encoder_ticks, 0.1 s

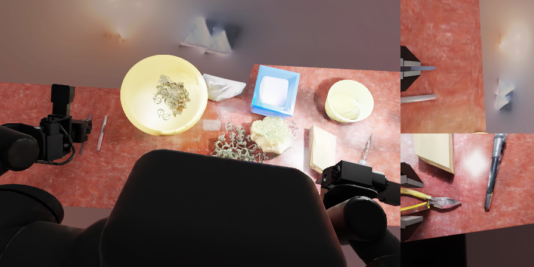R joints 18 -49 25 -131 -123 -48 -84, 231 -288 70, 0 0 -100, -100 5 0, 41. L joints 29 67 -9 -110 78 24 27, 315 405 23, 49 3 -87, 6 -100 0, 6. Camera 69 9 900, 30 6 -95, 18 -98 0
2252,1494,2333,552,648,1499,1096,41,2375,2805,1945,802,2933,2318,2358,6

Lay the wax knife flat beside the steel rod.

2239,1483,2353,558,628,1486,1114,42,2368,2800,1938,808,2926,2318,2354,0
